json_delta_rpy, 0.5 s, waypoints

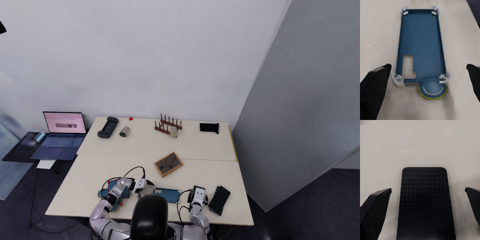R 242 -209 55, 78 -24 -58, -28 -96 1, 81. L 253 79 66, -10 -84 -53, -99 12 1, 82. Camera -101 -68 1036, 70 -3 -71, -2 -100 2

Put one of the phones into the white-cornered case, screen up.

{"right": {"position": {"x": -9.8, "y": 2.3, "z": -18.4}, "rotation": {"roll": 0.7, "pitch": 0.4, "yaw": -0.3}, "grip": 1.00}, "left": {"position": {"x": 1.8, "y": 27.2, "z": 17.1}, "rotation": {"roll": -7.5, "pitch": 0.5, "yaw": 0.5}, "grip": 1.00}}
